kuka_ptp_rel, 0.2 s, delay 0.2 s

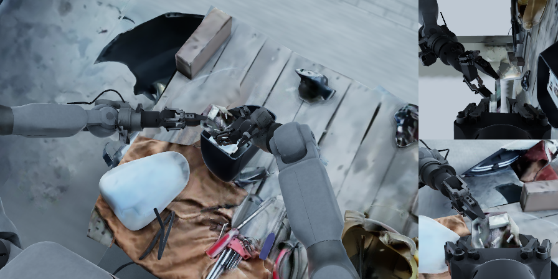R joints 53 49 -96 83 81 -19 -44, 580 -22 240, 14 69 -71, 98 -21 -1, 86. L joints 149 39 -84 -96 15 -12 -36, 564 23 236, 45 -89 0, 0 0 -100, 31. Camera 157 -214 1370, 30 16 -94, 47 -88 0

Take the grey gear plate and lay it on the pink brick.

R: PTP_REL {A1 0.01, A2 0.00, A3 0.00, A4 0.03, A5 -0.06, A6 0.08, A7 0.01}
R: GRIP(45.6)
L: PTP_REL {A1 0.03, A2 0.03, A3 0.02, A4 0.05, A5 -0.04, A6 0.03, A7 -0.23}
L: GRIP(0.0)
